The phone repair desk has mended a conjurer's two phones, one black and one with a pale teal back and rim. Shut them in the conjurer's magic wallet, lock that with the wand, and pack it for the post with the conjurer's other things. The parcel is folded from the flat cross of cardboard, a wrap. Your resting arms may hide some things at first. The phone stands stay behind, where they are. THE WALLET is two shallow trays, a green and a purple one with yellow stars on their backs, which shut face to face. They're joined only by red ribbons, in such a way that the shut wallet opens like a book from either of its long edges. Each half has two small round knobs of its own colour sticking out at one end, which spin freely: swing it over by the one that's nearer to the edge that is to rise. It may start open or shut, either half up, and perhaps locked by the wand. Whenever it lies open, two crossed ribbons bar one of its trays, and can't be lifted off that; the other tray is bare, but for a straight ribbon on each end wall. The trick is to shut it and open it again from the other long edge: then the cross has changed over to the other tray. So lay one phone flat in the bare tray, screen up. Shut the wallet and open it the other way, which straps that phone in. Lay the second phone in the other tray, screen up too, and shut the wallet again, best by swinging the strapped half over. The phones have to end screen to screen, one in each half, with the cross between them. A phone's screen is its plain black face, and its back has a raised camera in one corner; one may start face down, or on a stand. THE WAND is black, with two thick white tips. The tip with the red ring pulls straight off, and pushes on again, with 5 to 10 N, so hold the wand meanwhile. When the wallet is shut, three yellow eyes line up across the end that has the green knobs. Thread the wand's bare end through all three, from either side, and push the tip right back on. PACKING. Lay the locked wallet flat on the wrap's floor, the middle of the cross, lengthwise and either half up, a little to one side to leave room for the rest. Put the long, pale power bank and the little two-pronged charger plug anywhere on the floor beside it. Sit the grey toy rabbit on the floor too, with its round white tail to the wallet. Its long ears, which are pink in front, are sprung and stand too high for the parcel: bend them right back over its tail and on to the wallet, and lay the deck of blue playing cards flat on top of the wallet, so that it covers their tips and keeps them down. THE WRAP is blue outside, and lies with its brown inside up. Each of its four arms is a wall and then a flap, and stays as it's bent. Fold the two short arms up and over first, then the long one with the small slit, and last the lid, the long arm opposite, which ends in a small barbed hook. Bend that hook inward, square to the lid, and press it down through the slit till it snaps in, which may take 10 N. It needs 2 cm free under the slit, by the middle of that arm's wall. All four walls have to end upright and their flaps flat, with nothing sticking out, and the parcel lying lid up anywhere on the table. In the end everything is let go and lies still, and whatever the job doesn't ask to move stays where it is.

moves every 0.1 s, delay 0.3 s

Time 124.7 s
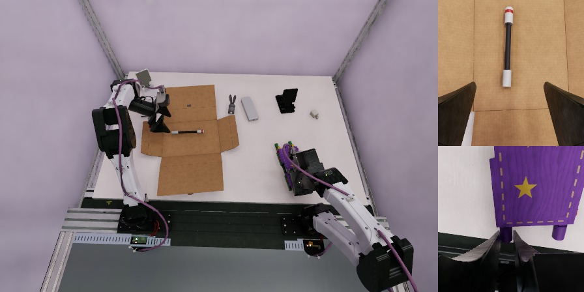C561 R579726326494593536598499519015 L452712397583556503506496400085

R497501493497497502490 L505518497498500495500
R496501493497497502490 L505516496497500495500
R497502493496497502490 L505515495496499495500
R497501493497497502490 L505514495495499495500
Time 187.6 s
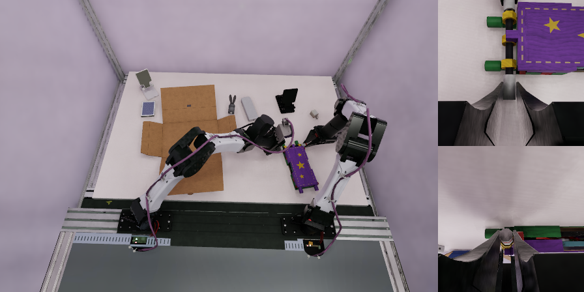C561 R601730380468594491524499403015 L572727375585550514517499401015

R452480474487497522490 L535444497511504481490
R452480474487497522490 L535444497511504481490
R452480474487497523490 L535444497511505481490
R452480474487497523490 L535444497511505481490
R455481475488497521490 L532448499510504482490
R458483477489497520490 L529451501510503484490
R465486480491497516490 L523460501508502487490
R473489484493497512490 L518468501506502490490
R480492488495497508490 L512477502504501493490
R487495492497497505490 L508484502502500495490
R490496494498497504490 L505488502501500497490
R494498496499497502490 L502493501500499499490
R498499497500497500490 L500496502499499500490
R500500499501497499490 L498499501499499501490
R503500500502497498490 L497502501498499502490
R505501501502497496490 L496504499498499503490
R505501501502497496490 L495505499498498503490
R507502503503497495490 L494507499497498504490
R509502504504497495490 L492510499496498505490
R511503505504498494490 L491512499496498505490
R510503504504497494490 L491511499496498505490
R510503504503497494490 L491511499496498505490
R510503504503497494490 L491511499496498505490
R510503504503497494490 L491511499496498505490
R510502504503498494490 L491512499496498505490
R510503503503497494490 L491511499496498505490
R510502503503498494490 L491511499496498505490
R510502503503498495490 L491511499497498505490
R510502503503498495490 L491511499497498505490
R510502503503498495490 L491511499497498505490
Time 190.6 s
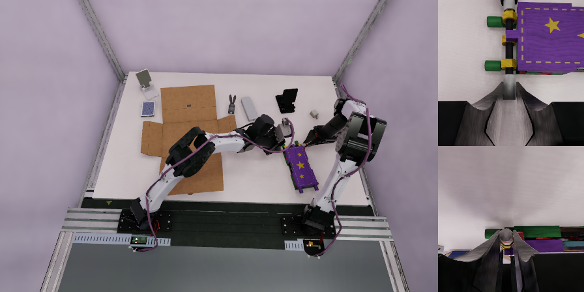C561 R601731380468594491524499403015 L572727375585550514517498402015

R510502503503498495490 L491511499497498505490
R510502503503498495490 L491511499497498505490
R510502503503498495490 L491511499497498505490
R509502503503498495490 L491511499497498505490
R509502503503498495490 L492511499497498505490
R508502503503498495490 L492511499497499505490
R508502503503498495490 L492511499497499505490
R507502503502499495490 L492511499498499504490
R508502503502499495490 L492511499498499504490
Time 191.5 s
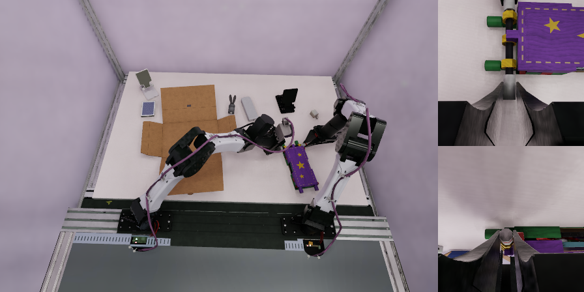C561 R601731380468594491525499403015 L572727374585551514518498402014

R508502503502499495490 L492511499498499504490
R508502503502499495490 L492511499498499504490
R508502503502499495490 L492511499498499504490
R508502503502499495490 L492511499498499504490
R508501503502499495490 L492511499498499504490
R508502503502499496490 L493511499498499504490
R507502503502499496490 L493510499498499504490
R507502503502500496490 L493510499498499504490
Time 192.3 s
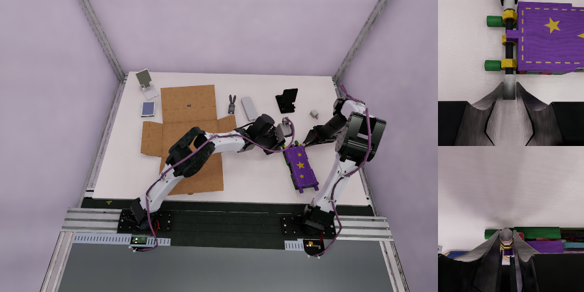C561 R601731380469595491526499403015 L572727374585551514518497402014

R507501503502500496490 L493510499498499504490
R506501502502500497490 L494509498498499503490
R504501502 L496507498499500503490
R501501502501500499490 L497504500500500502490
R498500502501500500490 L499500503500500500490
R496500506501500501490 L499497508501499499490
R494499509501500502490 L500494512502498498490
R494498515502501502490 L499493519503498498490
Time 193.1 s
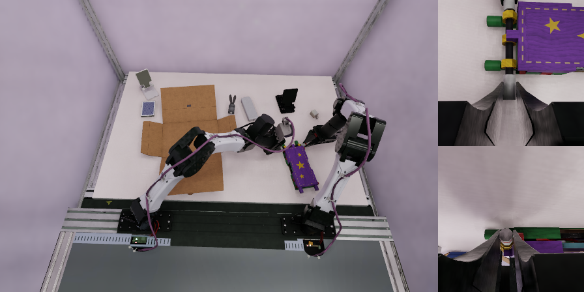C561 R601731380470595491526500404015 L572727374585551514518497402014

R492498520502501503490 L498492525504498498490
R491498526502501503490 L498492531504498498490
R490499526500502504490 L497493532504499498490
R490500523498503505490 L497493531504500498490
R490499519496503505490 L497492527504502498490
R490499513495503506490 L499492522504502498490
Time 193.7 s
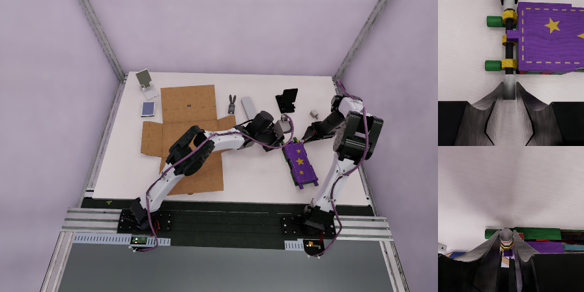C561 R600730386472596495529504404015 L571727379584551517521497402014

R492499509495504506490 L499493518504503498490
R493500506495504505490 L499494515503503498490
R493500504495504505490 L500494512503503498490
R496500501494504504490 L500496508502504499490
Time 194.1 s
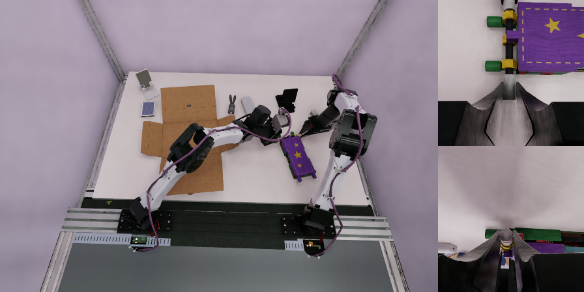C561 R599730393473596496530505405015 L570727386584551518522497403014

R500501498494504504490 L500498503501504499490
R500501496494504504490 L501498502501504499490
R501501495494504503490 L501499499501504499490
R502501494494504503490 L502500496501505500490
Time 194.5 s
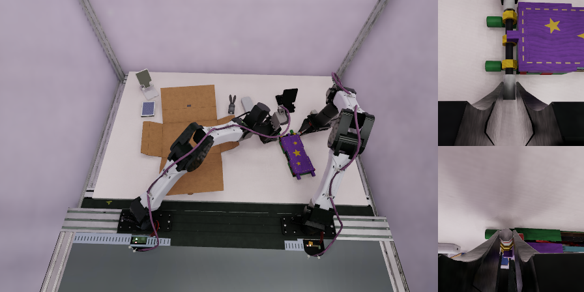C561 R598730395472596496530504405015 L569727388584552517522497402014

R502501495494504503490 L502500497501505500490
R501501495494504503490 L502500497501505500490
R501501495494504503490 L502500497501505499490
R502501495495504503490 L502500497501505499490
R502501495495504503490 L502500497501504499490
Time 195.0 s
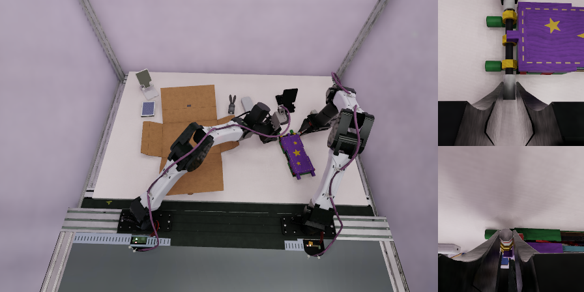C561 R598731395472596495530503405015 L569727388584552517522497402014

R501501495495504503490 L502500497501504499490
R501501495495504503490 L502500497501504499490
R502501495495504503490 L502500497501504499490
R502501495495504503490 L502500497501504499490
R501501495495504503490 L502500497501504499490
R502501495495504503490 L502500497501504499490
R501501495495504503490 L502500497500504499490
R502501495495504503490 L502500497500503499490
R502501496496504503490 L502500497
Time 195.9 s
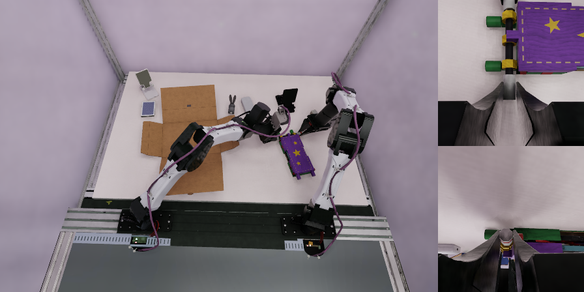C561 R598731395472596494529503404015 L569727388584552516521497402014

R502501496496503503490 L502499497
R502501496496503503490 L502499497
R502501496496503503490 L502500497
R502501496496504503490 L502500497
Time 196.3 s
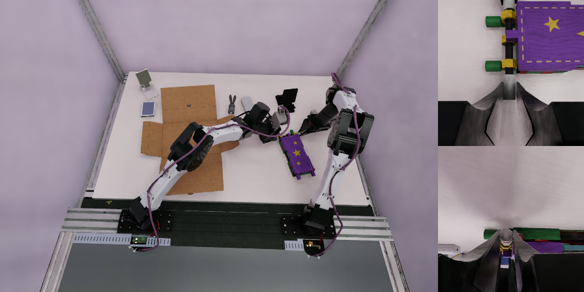C561 R598731395472596494529502404015 L569727388584552516520498402014

R502501496496504503490 L502500497
R502501496496503503490 L502499497
R501501496496503503490 L502500497
R502501496496503503490 L502500497
R502501496496503503490 L502500497
R502501496496503503490 L502499497
R502501496496503503490 L502500497
R500501497497503502490 L502500498
R499501497497502502490 L501500499
R498501498498501501490 L500499500500500500490
R498500499500500501490 L499500502
R498500500 L499500503
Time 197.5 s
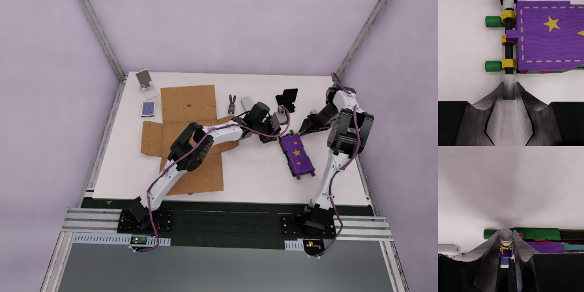C561 R598731395472596493529502404015 L569727388584552515519498402014

R498501500500499500490 L498499503
R498501500500499500519 L498499503500499500518
R498501500500499500519 L498499503500499500518
R498500500500499500517 L498500503500499500517
R491497498499501504500 L501498504
R487496497498502506500 L503496503501498499500
R486495497498502507500 L505496502502498499500
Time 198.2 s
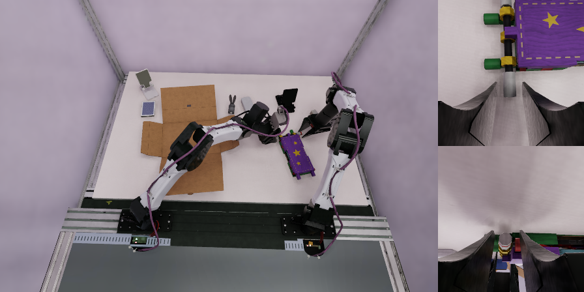C561 R601732395477597494531502405031 L568728388584552514518497402030

R485495496498502508500 L505496502502497499500
R485489496498502508500 L505489503502497498500
R485483496498502508500 L506482504502497498500
R484469496498502508500 L505467504502497498500
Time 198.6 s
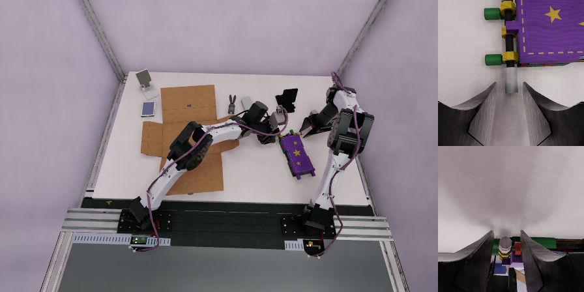C561 R602732396479598495532502405032 L567728388584553513517496402031

R484456496498502508500 L505451505503496497500
R483450493500499508500 L497438511503494497500
R481449490502497507500 L487428516504492497500
R479457486504494507508 L476426523504489496506
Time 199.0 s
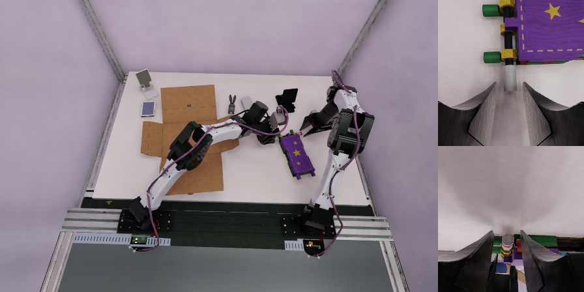C561 R602731397479598496532503405032 L567728388583555512517495402031

R479464488504495507508 L482433522506490495506
R480469490506494506506 L479441522506488495505
R479477488506493507500 L476452520504488497500
R479484488504494507500 L482464513503489498500
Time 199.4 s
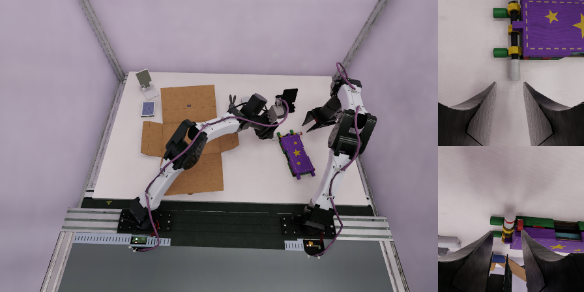C561 R602721397480598499535506407037 L562718391581557514521494402035

R478485491507492506506 L474465515502487499500
R478483494510491506506 L468466516502485499500
R477482493512489505505 L461464517501484500500
R477482495510491506500 L469465516502485499500
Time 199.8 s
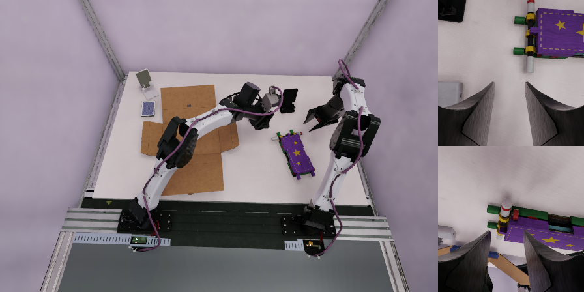C561 R602717395481598503541510409040 L556709396582554520526496404037

R477482497511490505506 L468463516503485498508
R476484497512489505506 L466465513502484499508
R475486493512488504505 L460467511501484499505
R476486494510490505500 L468469511502485499500
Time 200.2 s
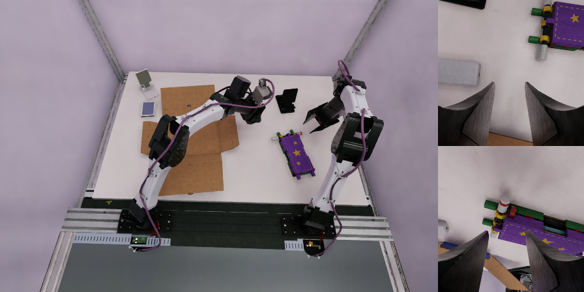C561 R602715394483598510549517414046 L546703401579556526534496406038

R477484496512490505506 L465467511502484499500
R478486497513489504506 L464468509502484499500
R476488494513487504500 L458469507501483499500
R476487495511489505500 L465472507502485499500
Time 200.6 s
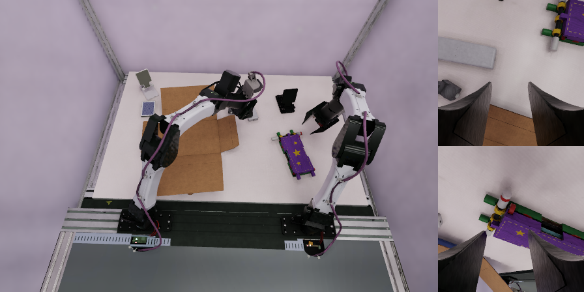C561 R601714393485597517557522421052 L536698404576557533542496410045

R476486497512488504506 L463471507502484499508
R476487496512488504506 L463472506502484499508
R476489493513487504505 L457474503501483500506
R476489495511489505500 L464476503501484499500
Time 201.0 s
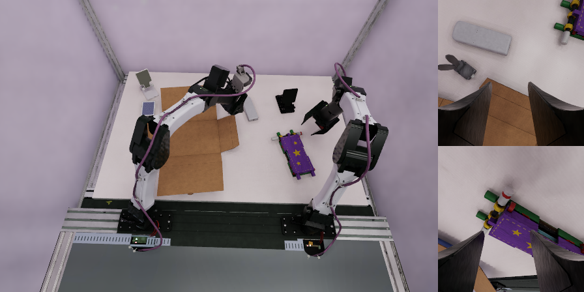C561 R600712391487596524565527429057 L525692406572557540551496414045

R477488496512488504506 L462475503502484499500
R476489497513487504506 L461475500502483499500
R475491493514486503500 L455477498501482500500
R475490494511488504500 L463478500502484500500
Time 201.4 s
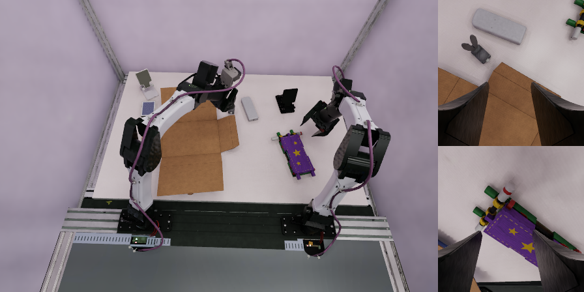C561 R599712389488595530571529436062 L515689407568558545558496418052

R476489496512487504506 L462477499502484499507
R476489498513486503506 L461480497502483500507
R475493493514485503505 L454482493500482500506
R475492494511487504500 L462483496501484500500
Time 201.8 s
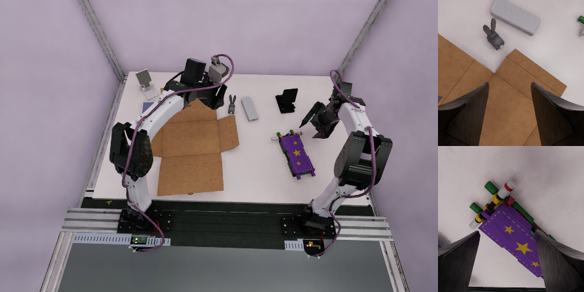C561 R598711387489592537578531445068 L504684407562559551566496425052

R476491496513487504506 L462481495502483499500
R476491498514486503506 L461483492502483500500
R475494493514485502505 L455486488501481500500
R474493495512486504500 L462486492501483500500
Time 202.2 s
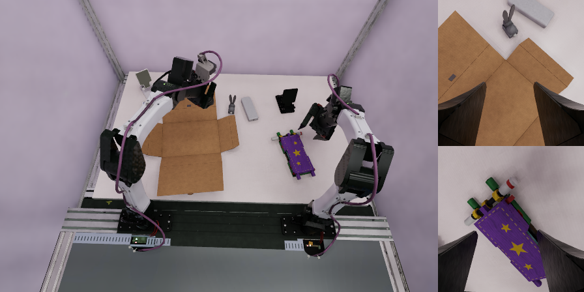C561 R597710386491589545584531456074 L492680406556559557573496432059

R475491497513486503506 L461485491502483500508
R476492497514485503506 L461488489502483500508
R475495493514484502500 L455491484500481500506
R475494494512486503500 L463491488501483500500
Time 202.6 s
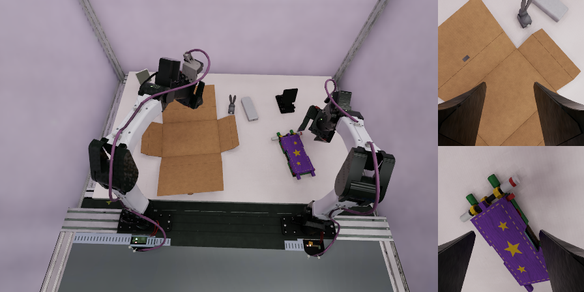C561 R596710384491585552589530466080 L481676403549560563580497440060

R475493497513486502500 L463489487502482500500
R475494497513485502500 L463492484501482500500
R475496494514484501500 L456495479500480500500
R476496495512486502500 L463494484501482500500
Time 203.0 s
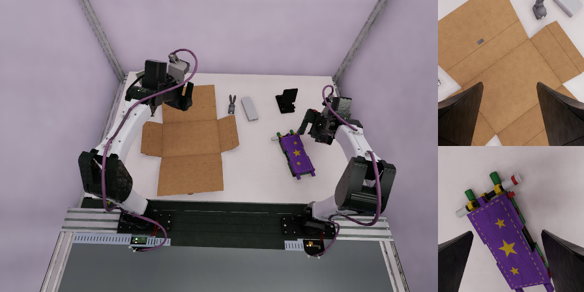C561 R596710381492581559593527476085 L470674399542561567586497449067

R476495496513485501500 L464494483502482500508
R475494496514484501500 L465497481501482501508
R475497493514483500500 L459500476500480501506
R475496495512485502500 L465499482500482501500
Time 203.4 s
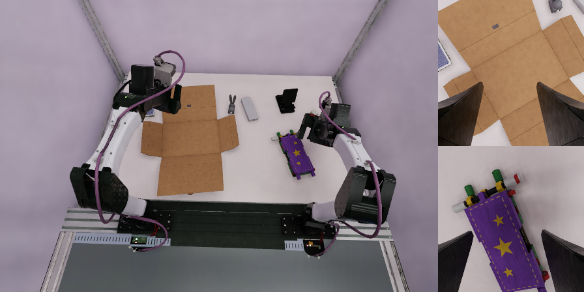C561 R595710379492576565596523485085 L460672393534561572591497459068

R475495496513485501500 L466498479501481500500
R475496497513484500500 L466501477501481500500
R475498493514483499500 L460505472500479501500
R476497495512485500500 L467503478500482501500
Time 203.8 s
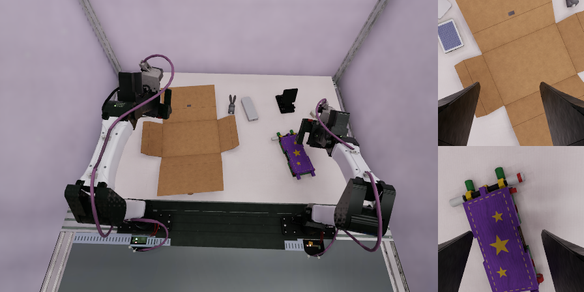C561 R594710377492570570598517495085 L450672386525562575595498470075

R476497496513485500500 L469503477501481501507
R476497496513484499500 L469506475500481501507
R476499493514484498500 L464511468499478501506
R477498495512485500500 L470506475500481501500
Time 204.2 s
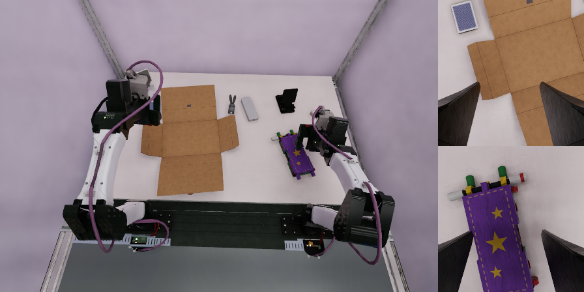C561 R593711375491565576599510503085 L441672378515562577598498482076

R477499497511486501500 L474506477501481501500
R477500500509487502500 L477508480501483500500
R477503498508487503500 L476512480500482500500
R477503498507488504500 L477510481500483500500
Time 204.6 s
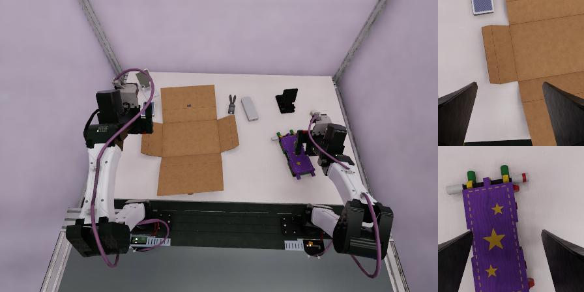C561 R593711372491559581599502510085 L433673370505563578600499494082

R477501498507488504500 L481507485501485501500
R478500499506489505500 L484506490501487501500
R478500499505489505500 L485506491500488501505
R477501499504489506500 L486506493501488501505
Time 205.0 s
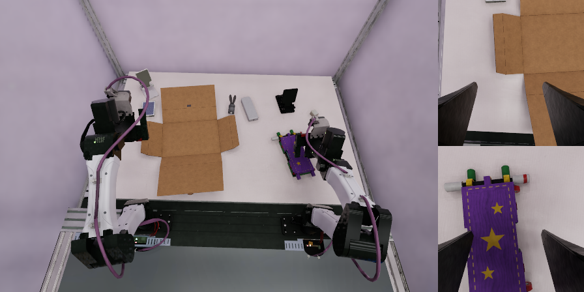C561 R592713372491556583599497513085 L429675363498563577600499504082

R477502499504490506500 L486506493501488500500
R477503498503490506500 L486506493501488500500
R477504498503490506500 L486505493501488501500
R478504498503490506500 L488504495501489501500
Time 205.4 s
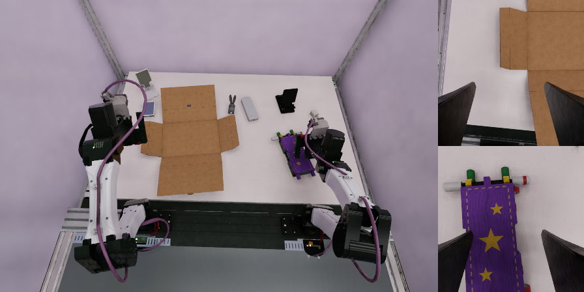C561 R592713372490554584599495514085 L427676360494564577600499509086

R479503498502491507500 L490505497501491501500
R479502498502491507500 L490503499501491501500
R478501498502491507500 L491503500501492501500
R478501498502491507500 L491503501501492501500
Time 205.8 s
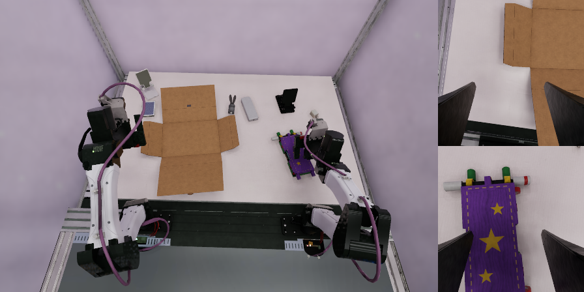C561 R592714372490553584599495515085 L425677358491564576599499512086

R478502498501491507500 L491503501502492500500
R479502498501491507500 L491502502502492501500
R478502498501491507500 L491502502502492501500
R478502498501491507500 L493501502502493501500
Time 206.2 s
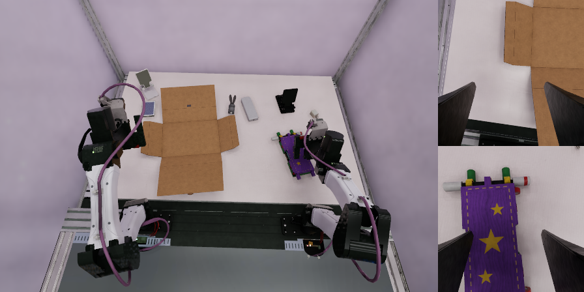C561 R592714372490552585599494515085 L425677357491564576599499513086

R478502498501491507500 L493502502502493501500
R479502498501491507500 L493501502502493501500
R479502498501491507500 L493502502502493501500
R480502497501491507500 L493501502502493501500
R482502497501492506500 L493501502502493501500
